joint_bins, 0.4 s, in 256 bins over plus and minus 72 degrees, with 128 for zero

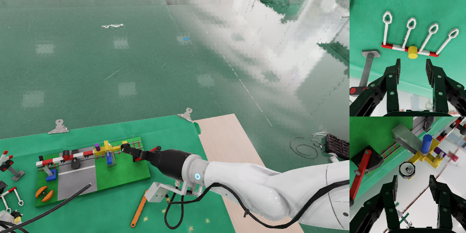R joints 93 -54 -128 74 -79 21 -49, 572 -55 146, 63 56 -54, -3 71 71, 50. L joints -100 69 126 -62 124 51 -24, 541 373 57, 38 35 -86, -68 73 -1, 40. Camera 231 -48 742, 59 -23 -77, -24 -97 9

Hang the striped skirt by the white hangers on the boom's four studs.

128 128 128 128 128 128 128 131 134 131 128 143 124 121 136 103
